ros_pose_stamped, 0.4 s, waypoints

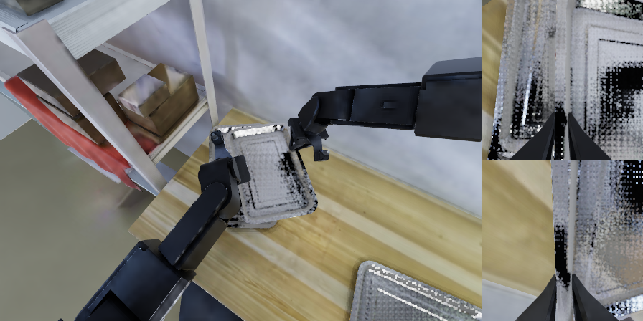R 578 -135 102, -4 25 -97, -16 95 26, 16. L 491 46 106, 45 -15 -88, 17 -95 25, 14. Base. Camera 221 24 646, 50 1 -87, -1 -100 -1
right_pose: {position: {x: 0.5782, y: -0.1347, z: 0.1023}, orientation: {x: 0.083, y: -0.988, z: -0.128, w: 0.012}}
right_gripper: {position: 0.0155}
left_pose: {position: {x: 0.4905, y: 0.0461, z: 0.1061}, orientation: {x: 0.962, y: 0.112, z: 0.224, w: 0.106}}
left_gripper: {position: 0.0140}
base: {forward: 0.0000, left: 0.0000, turn_left: 0.000}

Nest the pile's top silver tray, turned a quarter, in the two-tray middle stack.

right_pose: {position: {x: 0.5780, y: -0.1347, z: 0.1022}, orientation: {x: 0.084, y: -0.988, z: -0.129, w: 0.012}}
right_gripper: {position: 0.0000}
left_pose: {position: {x: 0.4904, y: 0.0460, z: 0.1059}, orientation: {x: 0.962, y: 0.112, z: 0.224, w: 0.106}}
left_gripper: {position: 0.0000}
base: {forward: -0.0035, left: -0.0033, turn_left: -0.038}
